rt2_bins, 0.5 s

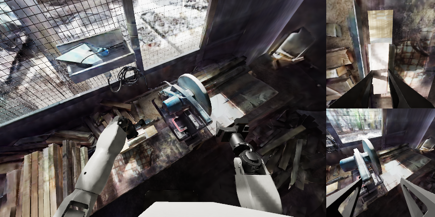R 452 -247 360, 94 1 -35, 0 -100 -1, 89. L 491 260 116, 9 -15 -98, -88 -48 -1, 35. Base. Camera 159 57 949, 54 1 -84, 0 -100 -1

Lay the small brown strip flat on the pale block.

0 128 128 128 128 128 128 2 126 128 120 128 130 131 255 128 128 128
